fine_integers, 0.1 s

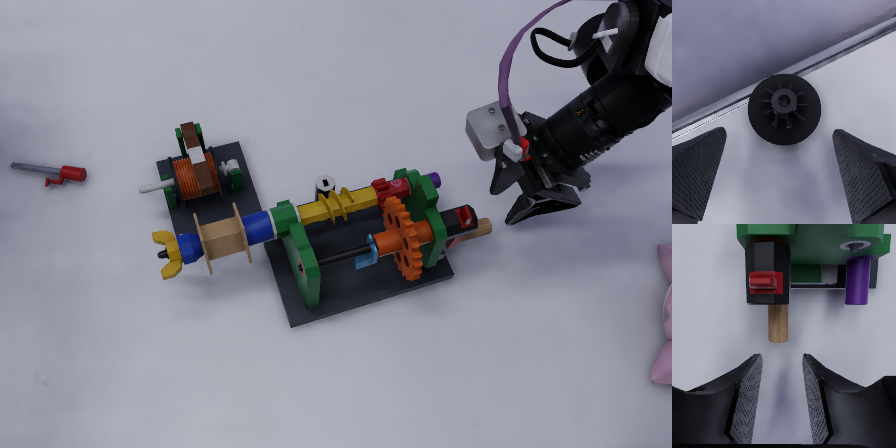R 365 -207 82, -19 61 -77, 95 33 2, 32. L 509 501 66, 41 78 -47, 89 -46 1, 88. Camera 3 12 706, 47 -5 -88, -1 -100 5
36481,-20669,8169,-14643,-20710,-5504,3225,50914,50088,6585,-19760,-12138,-11947,8786

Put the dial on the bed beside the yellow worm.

36456,-20639,8161,-14628,-20702,-5488,3232,51157,49871,4523,-20197,-12061,-11628,8860
